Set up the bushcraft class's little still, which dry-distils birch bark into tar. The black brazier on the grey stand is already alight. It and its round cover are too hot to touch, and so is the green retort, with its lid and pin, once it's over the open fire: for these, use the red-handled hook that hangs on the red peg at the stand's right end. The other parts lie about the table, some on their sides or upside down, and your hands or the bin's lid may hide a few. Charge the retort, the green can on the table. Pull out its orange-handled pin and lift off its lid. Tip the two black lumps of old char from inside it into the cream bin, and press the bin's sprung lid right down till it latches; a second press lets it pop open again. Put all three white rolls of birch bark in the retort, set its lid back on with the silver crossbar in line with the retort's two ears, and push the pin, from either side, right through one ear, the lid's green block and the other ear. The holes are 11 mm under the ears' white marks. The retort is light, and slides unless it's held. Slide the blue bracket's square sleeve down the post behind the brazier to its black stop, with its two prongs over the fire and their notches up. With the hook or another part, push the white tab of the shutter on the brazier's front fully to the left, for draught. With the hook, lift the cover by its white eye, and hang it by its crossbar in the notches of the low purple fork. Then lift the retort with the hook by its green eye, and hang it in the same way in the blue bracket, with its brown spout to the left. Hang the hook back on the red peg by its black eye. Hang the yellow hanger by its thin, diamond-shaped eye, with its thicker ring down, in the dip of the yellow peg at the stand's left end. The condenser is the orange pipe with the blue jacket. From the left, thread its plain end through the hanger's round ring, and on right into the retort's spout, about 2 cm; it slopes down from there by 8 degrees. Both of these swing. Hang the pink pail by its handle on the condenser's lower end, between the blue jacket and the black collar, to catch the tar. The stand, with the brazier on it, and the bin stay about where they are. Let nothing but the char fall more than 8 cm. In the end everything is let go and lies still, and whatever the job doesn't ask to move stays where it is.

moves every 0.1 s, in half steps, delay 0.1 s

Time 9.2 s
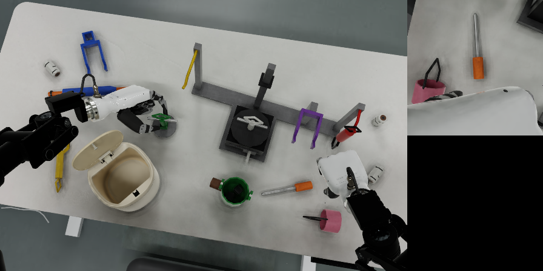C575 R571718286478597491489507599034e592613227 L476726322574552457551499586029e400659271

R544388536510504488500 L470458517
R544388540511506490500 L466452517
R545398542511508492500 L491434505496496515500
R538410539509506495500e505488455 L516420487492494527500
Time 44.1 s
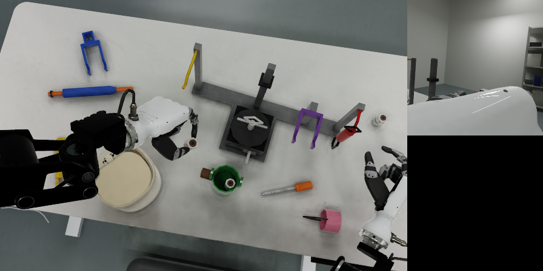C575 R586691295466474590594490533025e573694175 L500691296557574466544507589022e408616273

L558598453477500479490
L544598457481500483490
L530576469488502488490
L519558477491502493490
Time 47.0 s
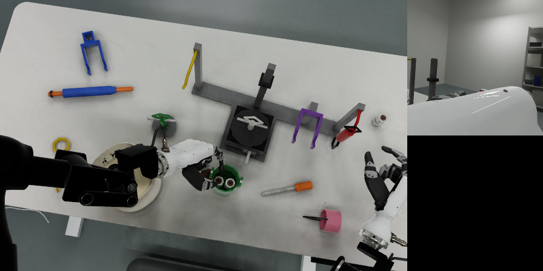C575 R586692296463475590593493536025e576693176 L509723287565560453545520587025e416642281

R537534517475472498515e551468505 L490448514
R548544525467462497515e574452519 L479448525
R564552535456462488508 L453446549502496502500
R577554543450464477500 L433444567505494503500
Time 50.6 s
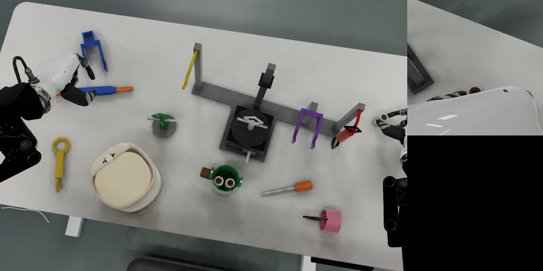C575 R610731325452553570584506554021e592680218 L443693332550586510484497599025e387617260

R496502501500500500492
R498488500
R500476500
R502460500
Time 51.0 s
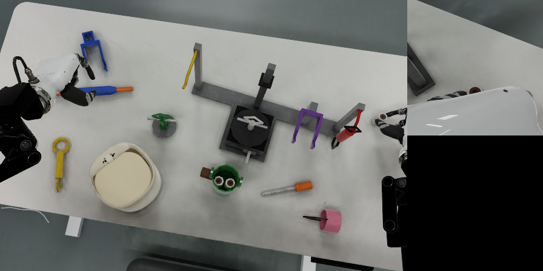C575 R609728325451553569584507554021e593679218 L443693332550586510484497599025e387617260

R504450499
R504454501
R504462501
R502478502e512482498
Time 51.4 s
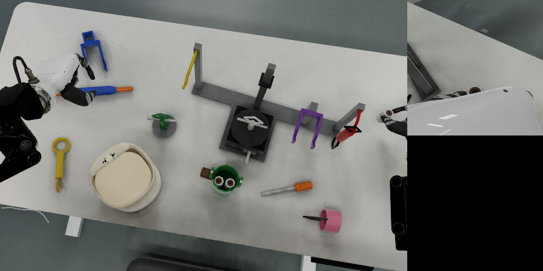C575 R609721324452553569584507554021e595677217 L443693332550586510484497599026e387617260

R502490502e508486499
R506492501
R502494502
R500496502
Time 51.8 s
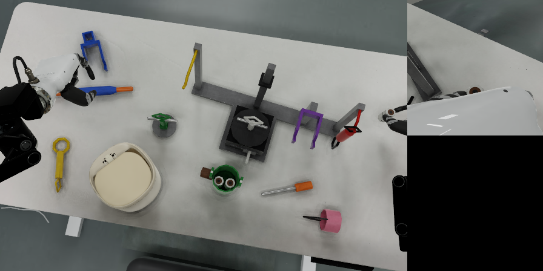C575 R609720325452553569584506554021e596675216 L443693332550586510484497599026e387617260

R500496502
R500496502
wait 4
R494488487500496500490
R486478474500492500490
R476466449496486499490
R468456432496482499490
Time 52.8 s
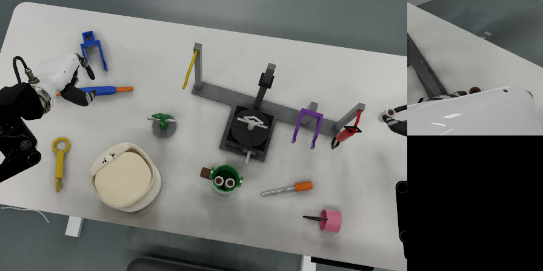C575 R604713319445552566579507561021e600670209 L443693332550586510484497599026e387617260

R458448421496476499490
R447452415493472497490e538418426
R433458419493468495490e531410437
R430458425495464493490
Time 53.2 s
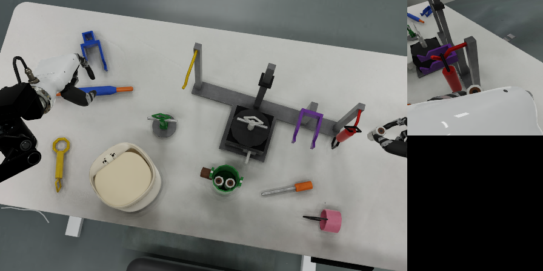C575 R592703305434553553566508574021e605661199 L443693332550586510484497599026e387617260

R412474436495460495490
R403490446493460497490
R393500463495460497490
R387508476497458496490e502500526
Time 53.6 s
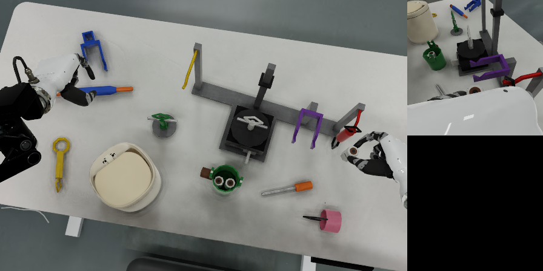C575 R572699294424557530542508590021e607653195 L443693332550586510484497599026e387617260

R379514490498458498490e499518547
R383508505502460498490
R378516508500458500490
R376524508500458498490
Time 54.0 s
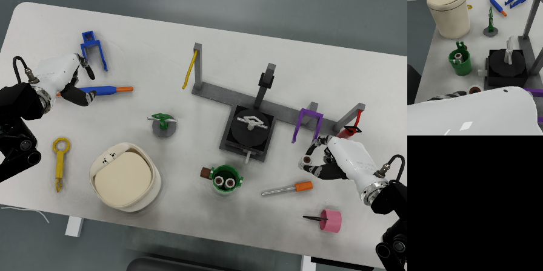C575 R545705293420560501510511599021e604660207 L443693332550586510484497599026e387617260

R376526508500460498490
R375526504500458500490e464534586
R386524497500462498490e465522578
R400520495501466496490
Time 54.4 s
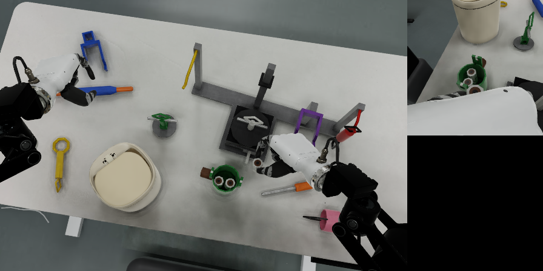C575 R522711292424562479482512598021e598667221 L443693332550586510484497599026e387617260

R424516489502472498490
R441510486500480500490
R473508492500490500490
R490504498
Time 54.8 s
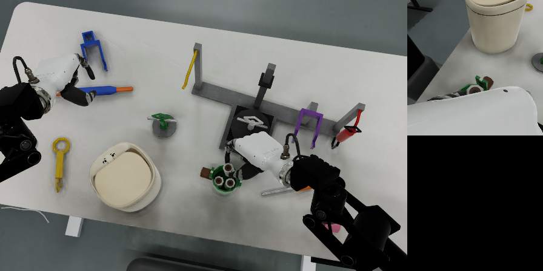C575 R513713290428562471471511595021e595670227 L443693332550586510484497599026e387617260

R500504500
hold
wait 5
R500514500504498499490
R498526502508494499490
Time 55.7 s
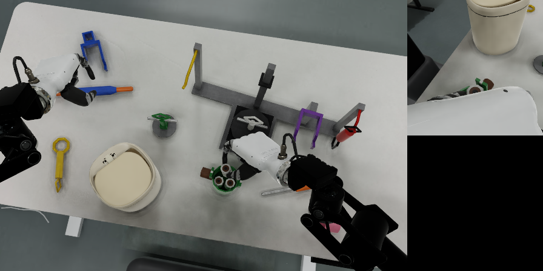C575 R513715291429564471469509595021e594671227 L443693332550586510484497599026e387617260

R498532502
R501530504
R500532502
R498532500
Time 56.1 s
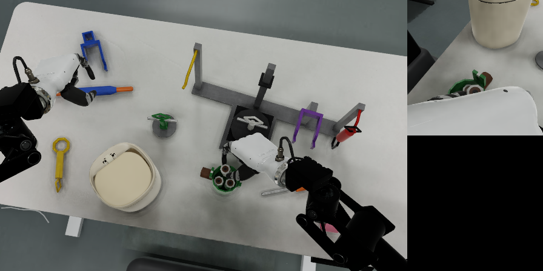C575 R513721291429564471468508594021e593672227 L443693332550586510484497599026e387617260

R498518498498500500517
R498504498498500500517
R500500500500500500509
hold
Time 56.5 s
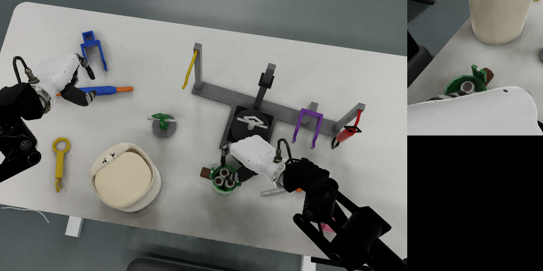C575 R513723291429564470468508594025e593673227 L443693332550586510484497599026e387617260

hold
hold
hold
hold
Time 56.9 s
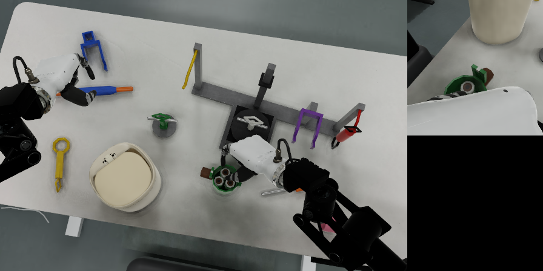C575 R513723291429564470468508594025e593673227 L443693332550586510484497599026e387618261

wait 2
R500482500 L509514495499510494511
R500466500 L519528489499518490511
R512458498 L532556485496530486507
R523460495 L551570486495540481500
R560472485502506500500 L562586485493548477500
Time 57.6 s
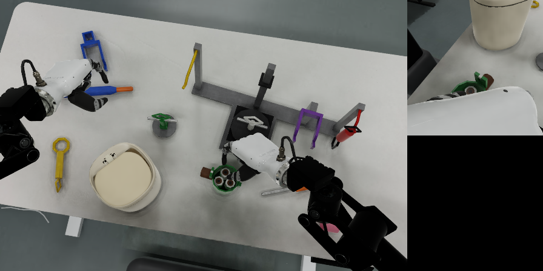C575 R516715290428563471468507595025e597668223 L454703330562578493512499599034e389626265

R590482477504508499500 L571590487494556473500
R613502469502510498516 L565584488494554475500
R621510470502510498516 L557572488493548477500
R623524474500510498509 L543550492495534482500
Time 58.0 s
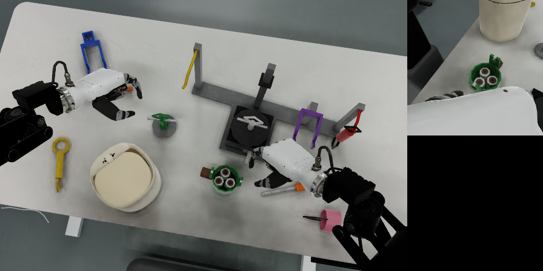C575 R533713285427563476472504596037e603662212 L465717327568566467545497589034e395638272

R624534480500512498500 L529536494498522488500
R620548488500512498500 L516518498499512494500
R615556495500512498500 L506510497
R596560504500510500500
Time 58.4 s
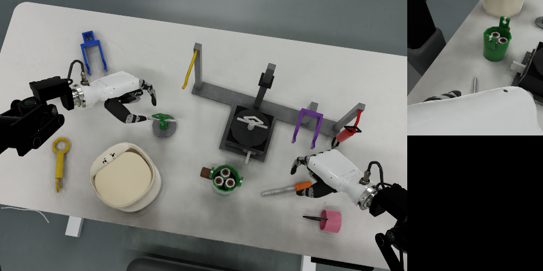C575 R557721284425564482479503598037e606657203 L469721327567562460554495584034e402647275

R582558510500508500500
R554544510 Le491512493
R534532509500502502500 Le489514492
R513516508
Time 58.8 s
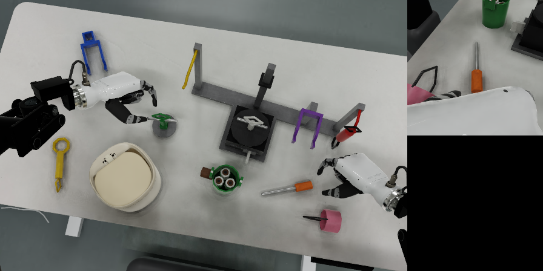C575 R571731286425564485482502598037e605660203 L469721327568562460554495584034e401648275

R503506504
hold
hold
hold
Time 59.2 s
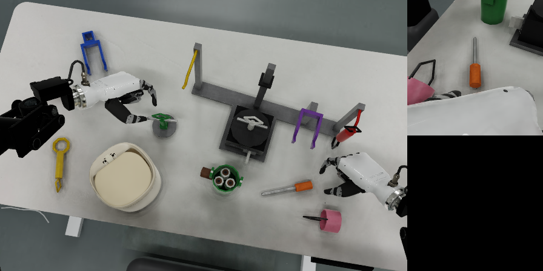C575 R571731286424564485483502598037e605661204 L469721327568562460554495584034e401648274

hold
hold
hold
R488510498 L511510494
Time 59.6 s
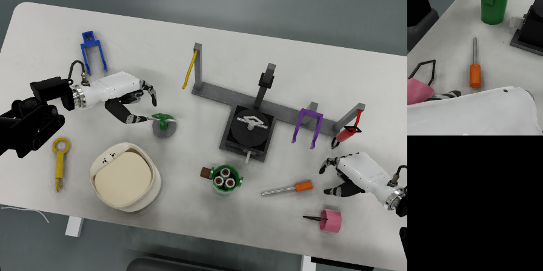C575 R571731286424564485482502598037e605661204 L469721327567562460554495584034e401649274

R475520494 L523520489
R468526491 L528522482
R468526491 L526522484
R471522492 L524520486
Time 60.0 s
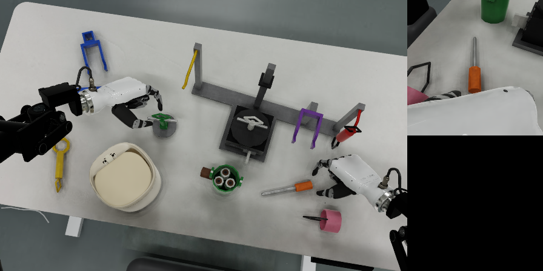C575 R565736285425564485482502598038e604664204 L474726324567562460554496584034e402651275

R474520492 L522518487
R485512494500500500465 L513510492498502500462
R493504497500500500465 L506502497498502500462
R498500498500500500489 L500500500500500500492e493506495
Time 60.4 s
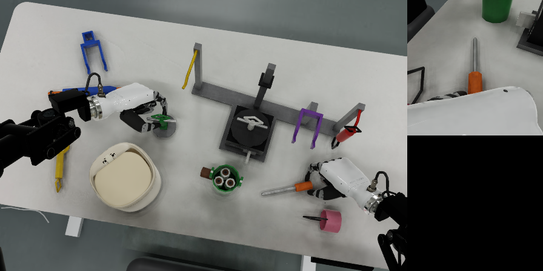C575 R563738284425564485482502598019e604665204 L476728322567562459554496584014e403652275

R500500498500500500494 L500500500500500500492e493506495
R500500498498500500494 L500498502500498500492
R500500498498500500494
R500488500 L500486500
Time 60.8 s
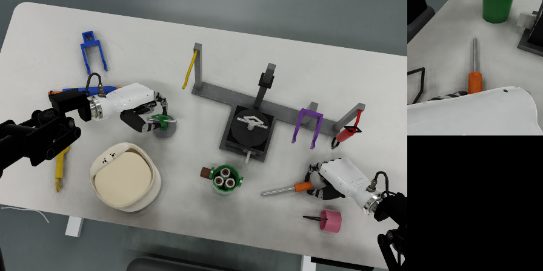C575 R563738284425564485482502598019e604664203 L476728322567562459554497584014e402652274

R500476500 L500474500
R502460502 L501460504
R502450502 L500452502
R504456501 L500454502
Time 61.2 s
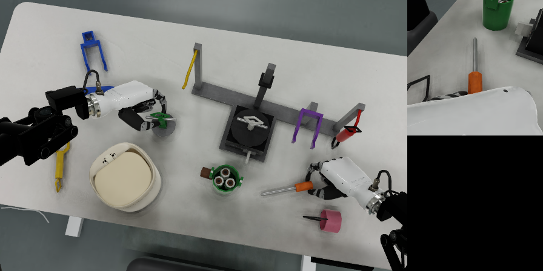C575 R562731284424563485482503598019e605662202 L476721322567562459554497584014e400648274

R504466501 L500462502
R504480501 L502478502
R502492502 L502492502
hold
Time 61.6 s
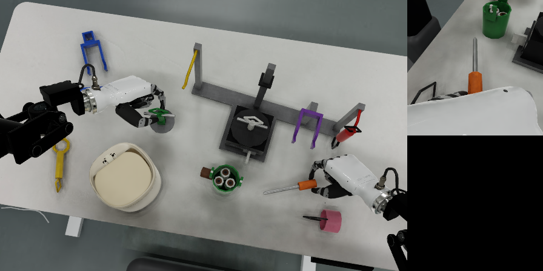C575 R563727284425564485482503598018e606658201 L476717322567562459554497584014e398645274

hold
hold
hold
hold
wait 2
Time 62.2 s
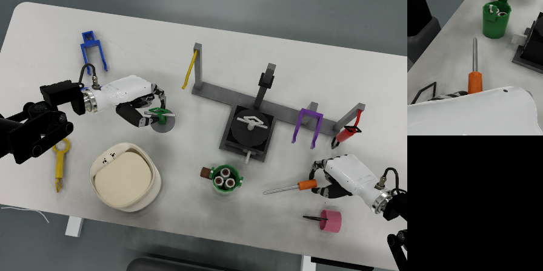C575 R563727284425564485482503598018e606657201 L476716322567562460554496584014e399645274

R492490485498502500490 L515496490496506499492
R481482470494504501490 L529494478494510499492
R475480457474518504490 L553484462491516497492
R473478453458530506490 L567476448488522498492
R475484465451534507490 L579462436488528498492
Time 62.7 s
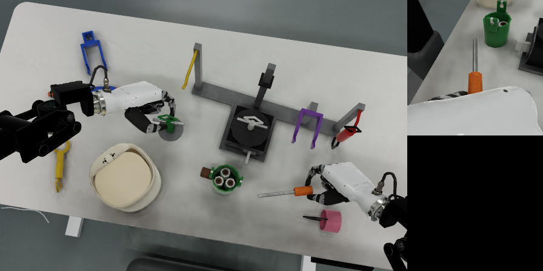C575 R557722277420558485496519598018e607654199 L485714314562558448563502578014e402644276

R481492481447538508490 L585452431490530498492
R481496497451536507490 L587446433497526496492
R478500503453534509490 L585444435503524495492
R477504507465526507490 L585462445512510496492
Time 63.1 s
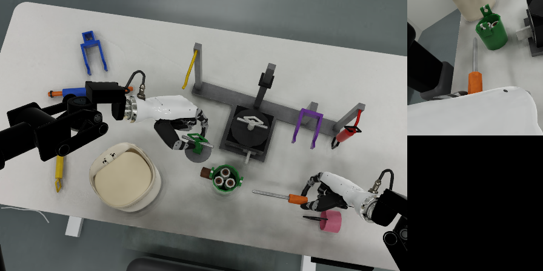C575 R554722273412547489520557580018e607654203 L502704300552555435577504564014e409640279

R477506509478516503490e496494543 L584482453518496499492
R485504506490508501490e500480530 L559506463512490502492
R498490516 L539520478508488501492
R503496508 L519518489504492501492
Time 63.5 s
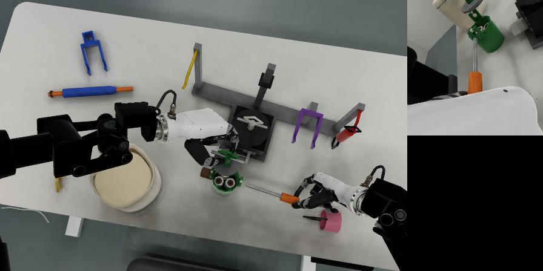C575 R551722274411544490524565572018e606654209 L515705294556562445572497570014e413639280

L507508491
hold
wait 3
R500500498 L498516498
R500502498 L497530494502502500492
